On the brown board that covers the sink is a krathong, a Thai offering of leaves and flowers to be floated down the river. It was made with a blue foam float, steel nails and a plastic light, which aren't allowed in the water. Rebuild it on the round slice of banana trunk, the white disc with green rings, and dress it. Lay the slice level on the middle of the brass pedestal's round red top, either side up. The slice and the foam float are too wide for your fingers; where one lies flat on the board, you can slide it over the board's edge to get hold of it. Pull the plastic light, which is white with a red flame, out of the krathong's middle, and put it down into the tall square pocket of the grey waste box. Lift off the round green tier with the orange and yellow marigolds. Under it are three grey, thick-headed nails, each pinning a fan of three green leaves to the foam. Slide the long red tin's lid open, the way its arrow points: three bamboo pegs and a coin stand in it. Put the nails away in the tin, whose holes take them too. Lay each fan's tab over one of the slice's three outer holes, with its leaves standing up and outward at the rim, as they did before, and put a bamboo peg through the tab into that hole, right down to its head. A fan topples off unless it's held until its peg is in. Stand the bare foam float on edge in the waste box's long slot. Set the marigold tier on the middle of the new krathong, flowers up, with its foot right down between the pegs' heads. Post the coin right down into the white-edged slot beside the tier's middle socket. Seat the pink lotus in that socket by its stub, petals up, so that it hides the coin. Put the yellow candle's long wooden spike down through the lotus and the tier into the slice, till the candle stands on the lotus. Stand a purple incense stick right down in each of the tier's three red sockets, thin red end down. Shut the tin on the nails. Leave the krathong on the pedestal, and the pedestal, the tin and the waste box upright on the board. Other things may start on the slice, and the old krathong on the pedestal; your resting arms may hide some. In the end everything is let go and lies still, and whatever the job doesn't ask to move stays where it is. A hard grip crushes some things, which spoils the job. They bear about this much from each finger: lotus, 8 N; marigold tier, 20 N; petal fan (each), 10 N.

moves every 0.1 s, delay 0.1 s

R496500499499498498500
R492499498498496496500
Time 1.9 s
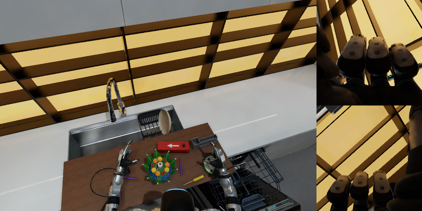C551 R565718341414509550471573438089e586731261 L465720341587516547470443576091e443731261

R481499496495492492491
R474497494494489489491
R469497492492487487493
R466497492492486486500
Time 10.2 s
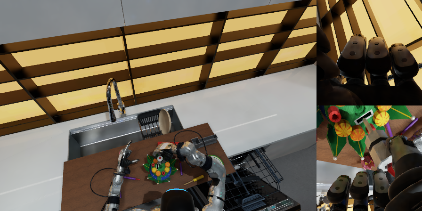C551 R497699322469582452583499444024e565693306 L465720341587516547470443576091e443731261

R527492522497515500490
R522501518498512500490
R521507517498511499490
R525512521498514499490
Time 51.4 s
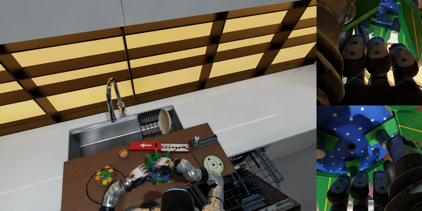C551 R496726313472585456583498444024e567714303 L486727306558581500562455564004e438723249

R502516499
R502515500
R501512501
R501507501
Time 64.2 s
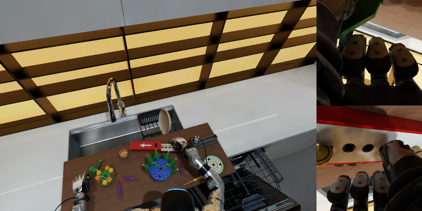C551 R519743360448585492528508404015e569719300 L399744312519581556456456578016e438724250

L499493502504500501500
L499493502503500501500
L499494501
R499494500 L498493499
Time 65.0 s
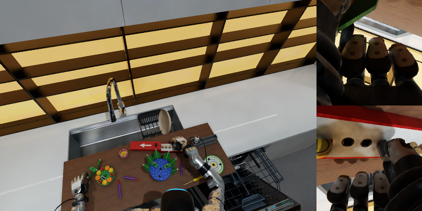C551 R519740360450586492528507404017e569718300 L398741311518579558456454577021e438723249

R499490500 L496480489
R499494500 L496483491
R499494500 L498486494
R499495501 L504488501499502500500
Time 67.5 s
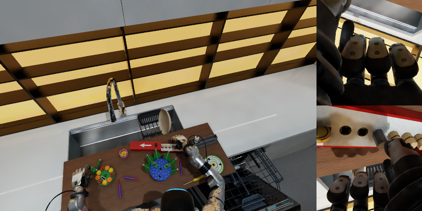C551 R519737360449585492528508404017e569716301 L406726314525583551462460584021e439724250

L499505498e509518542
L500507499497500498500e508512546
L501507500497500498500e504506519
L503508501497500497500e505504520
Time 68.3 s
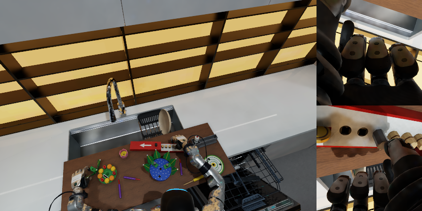C551 R519737360449585492528508404017e569716301 L405727313525584548462463585021e441730261

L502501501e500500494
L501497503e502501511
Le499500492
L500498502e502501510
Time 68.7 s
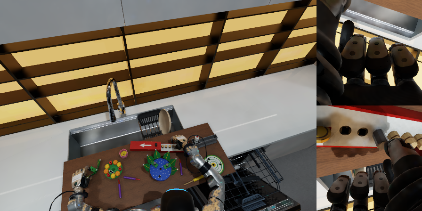C551 R519737360449585492528508404017e569716301 L406727314526584548462463585021e441730262

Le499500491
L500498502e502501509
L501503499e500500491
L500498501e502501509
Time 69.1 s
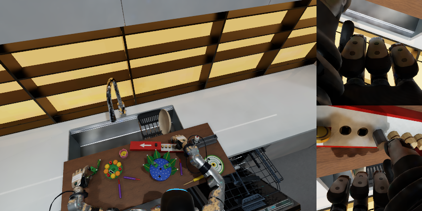C551 R519737360449585492528508404017e569716301 L406727314526584548462463585021e441730263

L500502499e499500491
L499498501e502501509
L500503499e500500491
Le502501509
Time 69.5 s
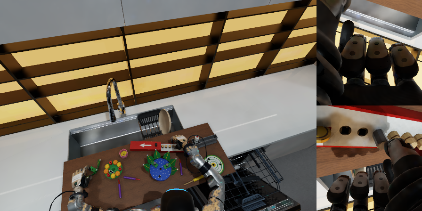C551 R519737360449585492528508404017e569716301 L406727314526584549462462585021e441730263

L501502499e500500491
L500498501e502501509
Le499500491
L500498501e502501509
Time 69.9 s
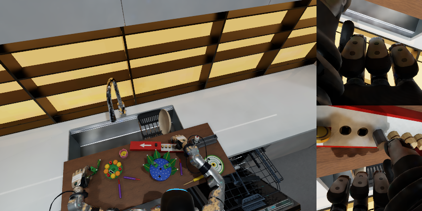C551 R519737360449585492528508404017e569716301 L406727314526584548462462585021e441730263

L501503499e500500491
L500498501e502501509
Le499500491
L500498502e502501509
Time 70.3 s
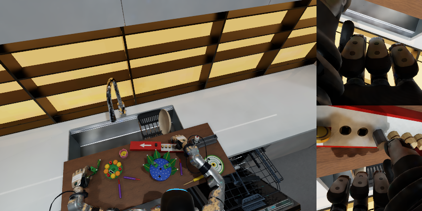C551 R519737360449585492528508404017e569716301 L406727314526584548462462585021e441730263

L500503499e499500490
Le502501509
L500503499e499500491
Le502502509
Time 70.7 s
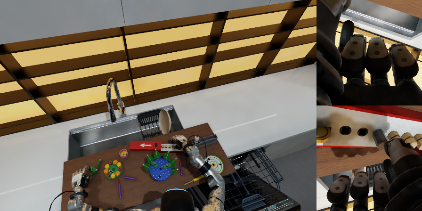C551 R519737360449585492528508404017e569716301 L406727314526584549462462585021e441730263

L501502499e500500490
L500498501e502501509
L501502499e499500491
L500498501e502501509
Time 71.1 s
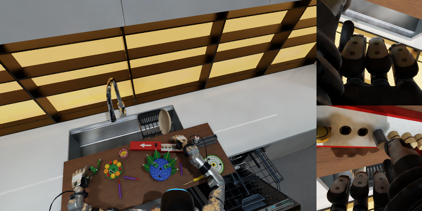C551 R519737360449585492528508404017e569716301 L406727314526584548462462585021e441730263

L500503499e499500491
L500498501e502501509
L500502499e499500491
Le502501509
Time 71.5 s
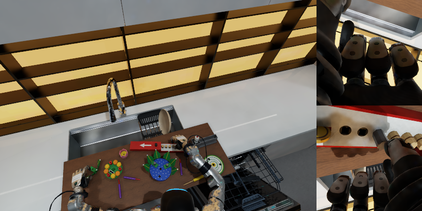C551 R519737360449585492528508404017e569716301 L406727314526584548462462585021e441730263

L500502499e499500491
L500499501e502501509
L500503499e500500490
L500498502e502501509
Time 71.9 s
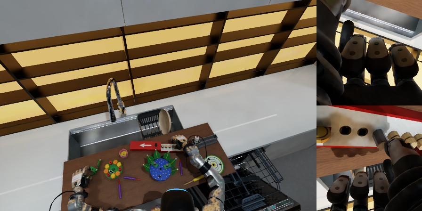C551 R519737360449585492528508404018e569716301 L406727314526584548462462585021e441730263

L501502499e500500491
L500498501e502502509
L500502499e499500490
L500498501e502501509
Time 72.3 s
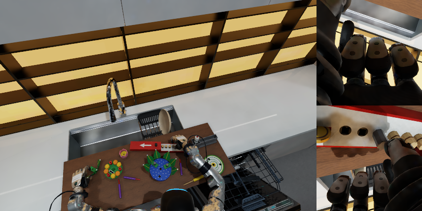C551 R519737360449585492528508404018e569716301 L406727314526584549462462585021e441730263

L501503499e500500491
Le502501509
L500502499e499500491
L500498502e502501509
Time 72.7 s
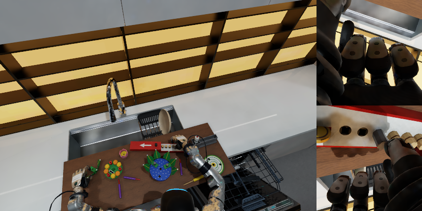C551 R519737360449585492528508404018e569716301 L406727314526584548462462585022e441730263

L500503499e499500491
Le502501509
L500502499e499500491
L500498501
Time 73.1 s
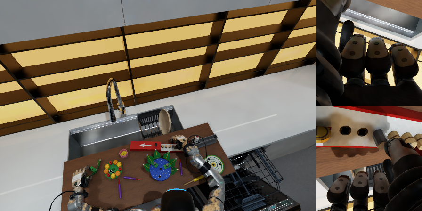C551 R519737360449585492528508404018e569716301 L406727314526584548462462585022e441730263

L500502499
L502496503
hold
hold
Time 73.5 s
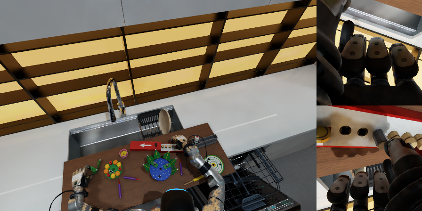C551 R519737360449585492528508404018e569716301 L406727314526583549463462585022e441730262

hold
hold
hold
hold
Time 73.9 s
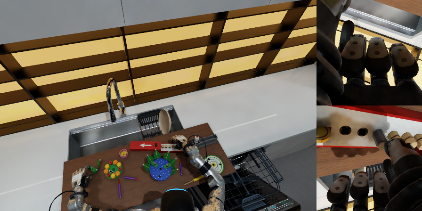C551 R519737360449585492528508404018e569716301 L406727314526584548462463585022e441730262

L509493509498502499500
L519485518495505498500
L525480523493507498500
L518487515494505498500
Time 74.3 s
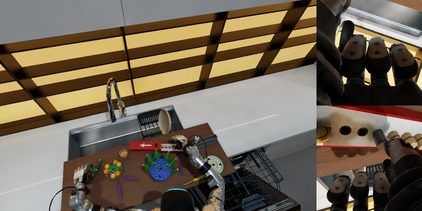C551 R519737360449585492528508404018e569716301 L410724318529585545465466587022e441729264

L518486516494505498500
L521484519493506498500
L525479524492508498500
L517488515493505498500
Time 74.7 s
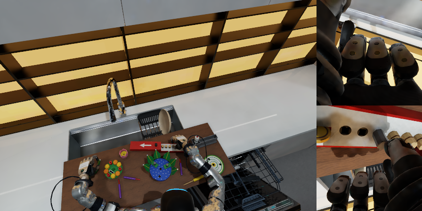C551 R519737360449585492528508404018e569716301 L417717324534587537472472592022e440726269

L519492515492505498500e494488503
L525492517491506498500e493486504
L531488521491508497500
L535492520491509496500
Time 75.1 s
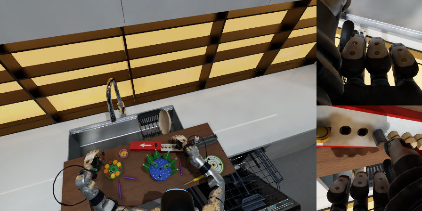C551 R519737360449585492528508404018e569716301 L425713330538589526479482596022e438722272

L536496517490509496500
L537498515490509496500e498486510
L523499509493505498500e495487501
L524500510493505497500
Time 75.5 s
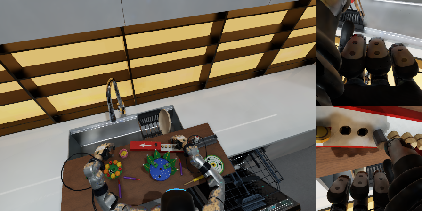C551 R519737360449585492528508404018e569716301 L438711336544589511490493599022e438717278

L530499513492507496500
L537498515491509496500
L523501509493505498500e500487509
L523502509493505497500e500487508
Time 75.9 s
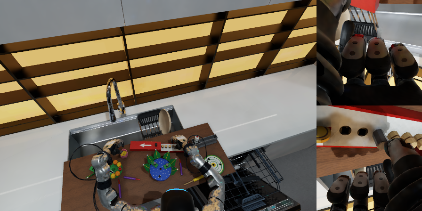C551 R519737360449585492528508404018e569716301 L449710340547588498500502600022e438713282

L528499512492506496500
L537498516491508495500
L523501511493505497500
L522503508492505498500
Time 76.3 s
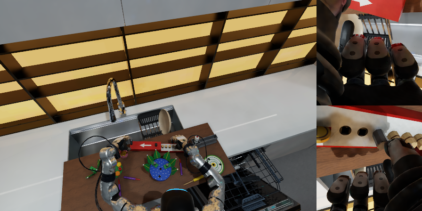C551 R519737360449585492528508404018e569716301 L460710343549586485510511599022e440709287

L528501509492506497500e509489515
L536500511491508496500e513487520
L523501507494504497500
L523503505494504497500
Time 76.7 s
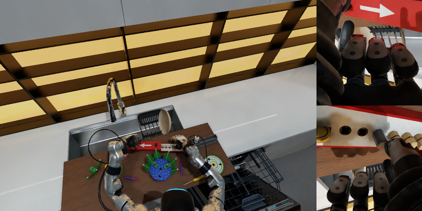C551 R519737360449585492528508404018e569716301 L471712346549582472519521596022e444706293

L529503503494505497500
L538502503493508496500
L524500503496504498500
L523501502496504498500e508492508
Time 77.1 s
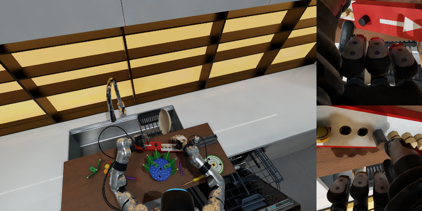C551 R519737360449585492528508404018e569716301 L482715346549577460528530591022e449706298

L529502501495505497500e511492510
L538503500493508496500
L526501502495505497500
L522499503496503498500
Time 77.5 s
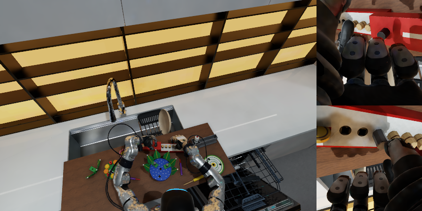C551 R519737360449585492528508404018e569716301 L492718345547572449536536586022e453705301

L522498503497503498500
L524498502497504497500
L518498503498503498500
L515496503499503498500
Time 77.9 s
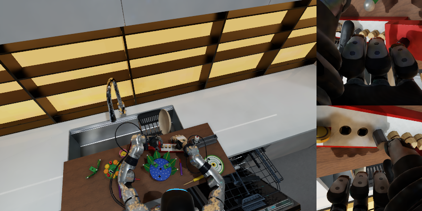C551 R519737360449585492528508404018e569716301 L500720345546568442541541581022e458705304

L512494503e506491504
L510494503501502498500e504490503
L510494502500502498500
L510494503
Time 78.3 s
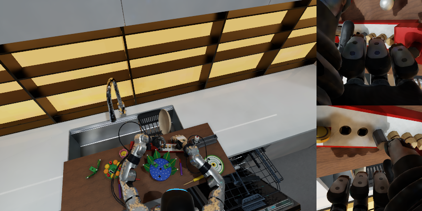C551 R519737360449585492528508404018e569716301 L503721344545566439544543579022e460704305

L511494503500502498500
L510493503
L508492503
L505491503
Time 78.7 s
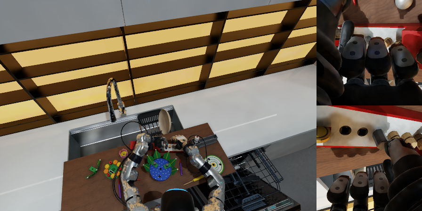C551 R519737360449585492528508404018e569716301 L506722344544563436546545577022e462704306

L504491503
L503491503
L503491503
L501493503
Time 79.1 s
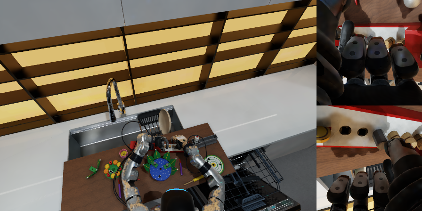C551 R519737360449585492528508404018e569716301 L507722344544564437546544577022e462704306

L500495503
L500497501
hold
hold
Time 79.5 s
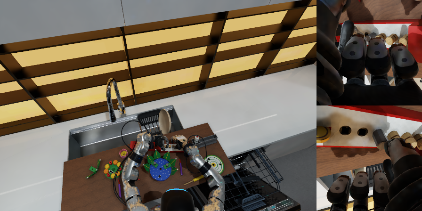C551 R519737360449585492528508404018e569716301 L507720345545564438547543577022e462703306

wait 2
L502502499
L503504498
L505508495
L507512492
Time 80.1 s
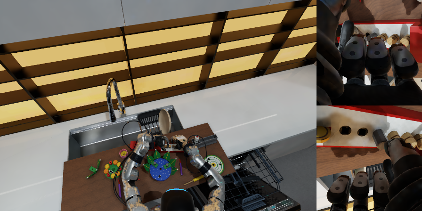C551 R519737360449585492528508404018e569716301 L508721344545564438547543577022e462704306

L508512490
L508512490
L506509492
L504508494
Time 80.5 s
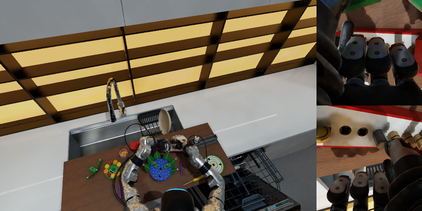C551 R519737360449585492528508404018e569716301 L511724341545564438547542577022e461707305

L502505497
L500504498
L499503500499500501495
L499503500499500501495
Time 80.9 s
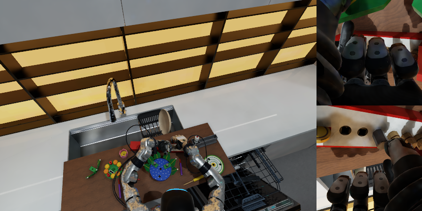C551 R519737360449585492528508404018e569716301 L512725340545564438547542577022e461708305

L499504500499499501492
L500503500500500501492
L500502500500500500494
L500502500500500500495
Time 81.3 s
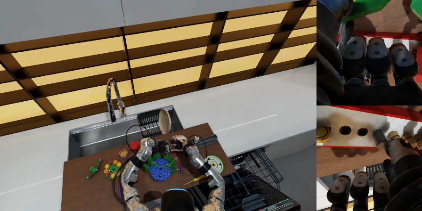C551 R519737360449585492528508404018e569716301 L512725340544564438547543577011e461708305

L500501500500500500495
hold
hold
hold
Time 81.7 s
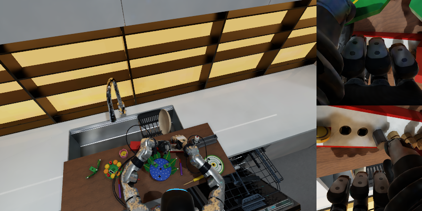C551 R519737360449585492528508404018e569716301 L512726340544564438547543577004e461709304

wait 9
L498500500500497500500
L497500501500495500500
L493500503500489500500
L489500505500484500500
L485500507500479500500
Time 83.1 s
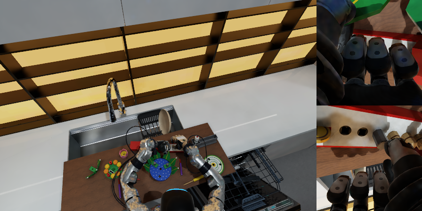C551 R519737360449585492528508404018e569716301 L511726340549564441541543581004e460709304

L484500507500479500500
L486500507500483500500
L488499506501486500500
L488499505501487500500
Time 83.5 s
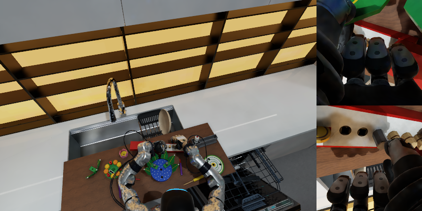C551 R519737360449585492528508404018e569716301 L507726342560564452524544587004e457710302

L488499505501487501500
L488499505501488501500
L489500505501489500500
L489500504501489500500
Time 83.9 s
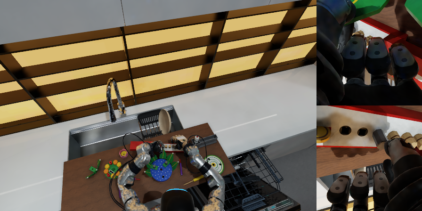C551 R519737360449585492528508404018e569716301 L505726343565564460512544589004e456711302

L492499503501492500500
L494499503501495501500
L496500503
L496500503
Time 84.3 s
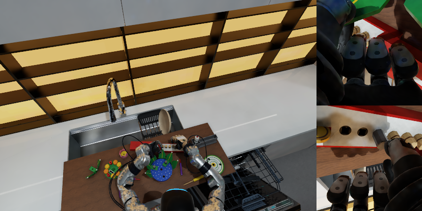C551 R519737360449585492528508404018e569716301 L503726343568564464507544590004e456711301

L496500503
L496500503
L497500502
L498500501
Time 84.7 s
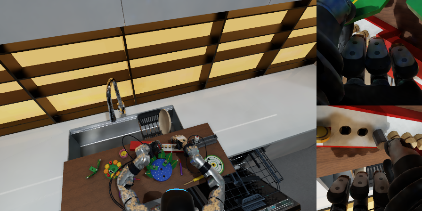C551 R519737360449585492528508404018e569716301 L503726343568564465506543590004e456711301

L498500501
hold
hold
hold
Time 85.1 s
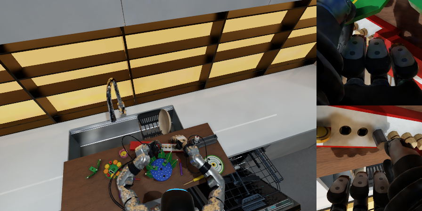C551 R519737360449585492528508404018e569716301 L502726344568565466505543590004e456711301

hold
R500493496500499500500
R500486491501498499500
R500470481502494497500
R500457474504492496500
R500448467504490495500
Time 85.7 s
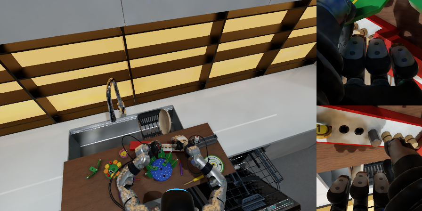C551 R519731356451587491532508406018e571714301 L502726344568565466505543590004e455711301

R499446464504489495500
R499447463504488494500
R499450464504488494500
R498461467504487493506
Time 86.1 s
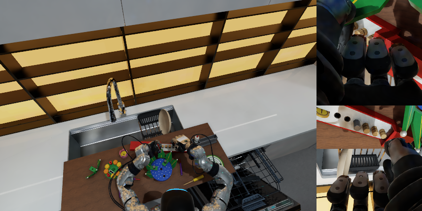C551 R519711344459591490546511412018e575704301 L502726344568565466505543590003e455711301

R497472470504486493506
R495486473505484491507
R493494476506483490505
R491502479506482489505
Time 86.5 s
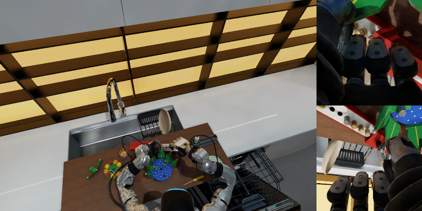C551 R517702333471595489563510423023e576697301 L502726344568565466505543590003e455711301

R490507482506482489500
R488520491506482489500
R485532498506482489500
R489528503505488493500
